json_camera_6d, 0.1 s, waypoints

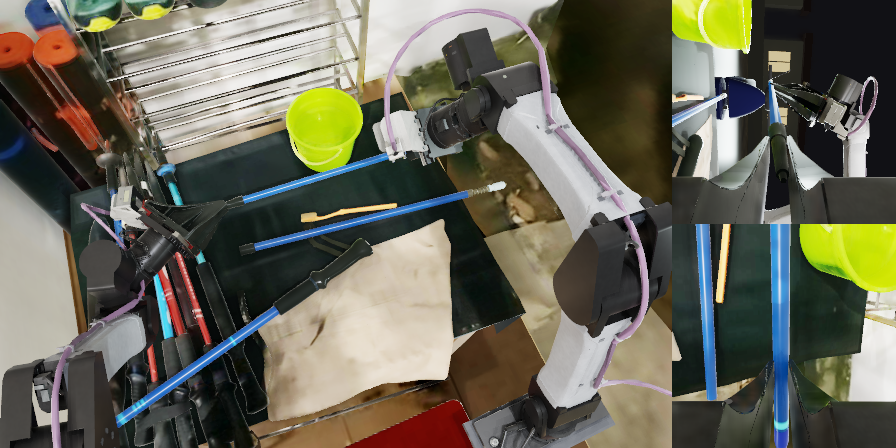R 131 -129 858, -57 21 79, -31 -95 2, 9. L -190 -26 824, 58 -75 31, -9 -44 -89, 12. Camera 886, 0 -42 -91
{"right": {"position": [0.131, -0.129, 0.858], "rotation": [-0.757, 0.233, -0.610, -0.311, -0.950, 0.023], "gripper": 0.009}, "left": {"position": [-0.190, -0.026, 0.824], "rotation": [-0.807, -0.493, 0.325, -0.093, -0.438, -0.894], "gripper": 0.012}}

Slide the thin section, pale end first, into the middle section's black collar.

{"right": {"position": [0.133, -0.133, 0.850], "rotation": [-0.751, 0.237, -0.616, -0.303, -0.953, 0.002], "gripper": 0.000}, "left": {"position": [-0.191, -0.027, 0.815], "rotation": [-0.810, -0.499, 0.307, -0.084, -0.420, -0.904], "gripper": 0.000}}
